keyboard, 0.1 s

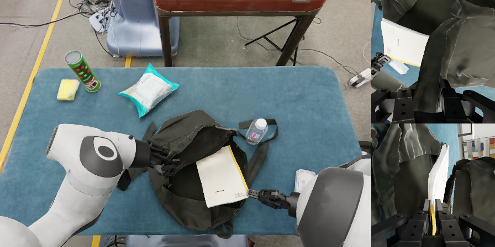R 211 757 76, -90 35 28, -29 -93 21, 6. L -44 660 167, 72 69 5, -46 42 78, 12. Camera 867, -1 92 40, 100 1 0

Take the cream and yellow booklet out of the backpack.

R> d12 r2 s5 q2 x6 L> x11
